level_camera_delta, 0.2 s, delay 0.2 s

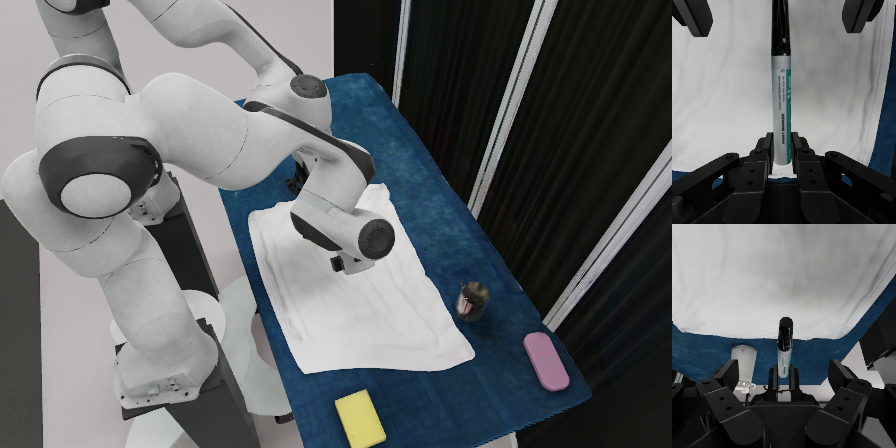R -18 890 691, -26 70 66, -93 -1 -36, 81. L -53 914 782, 0 100 0, -94 0 -35, 15. Camera 1055, 0 79 61, 100 0 0

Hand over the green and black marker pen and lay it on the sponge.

R494516515500500500457 L500500501500500500485
